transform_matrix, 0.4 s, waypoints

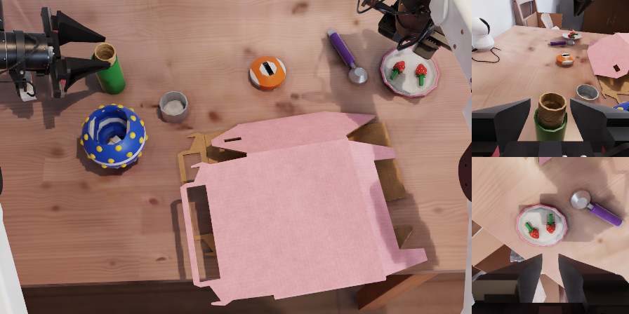R 509 -278 118, 24 -22 -95, 63 78 -2, 20. L 521 227 108, 19 -91 -37, -98 -21 2, 50. Camera -2 29 885, 39 -2 -92, -4 -100 0
right matrix: -0.738 0.629 0.244 0.509 0.590 0.778 -0.217 -0.278 -0.326 -0.016 -0.945 0.118; gripper: 0.020
left matrix: 0.095 -0.978 0.188 0.521 -0.359 -0.209 -0.910 0.227 0.929 0.019 -0.371 0.108; gripper: 0.050

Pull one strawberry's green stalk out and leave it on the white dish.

right matrix: -0.743 0.623 0.246 0.505 0.584 0.782 -0.218 -0.273 -0.328 -0.018 -0.945 0.050
left matrix: 0.055 -0.982 0.179 0.513 -0.366 -0.187 -0.912 0.253 0.929 -0.015 -0.370 0.133; gripper: 0.057
